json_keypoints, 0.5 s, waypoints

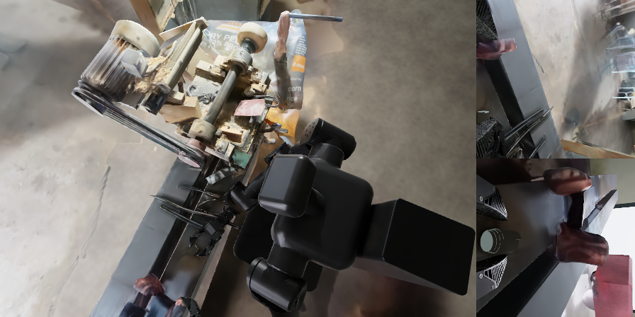R 305 294 24, 34 86 -38, 93 -37 0, 47. L 268 443 316, 75 -29 -60, -38 -92 -3, 95. Camera 147 159 1214, 13 -28 -95, -91 -41 0
{"right": {"points": [263.9, 190.9, 69.2, 274.2, 306.6, 24.4, 336.2, 281.6, 24.0]}, "left": {"points": [178.9, 477.5, 388.3, 246.3, 390.0, 314.4, 290.3, 495.7, 318.0]}}

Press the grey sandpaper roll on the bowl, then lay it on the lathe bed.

{"right": {"points": [263.8, 188.6, 97.7, 273.6, 304.6, 52.9, 336.7, 279.1, 52.5]}}
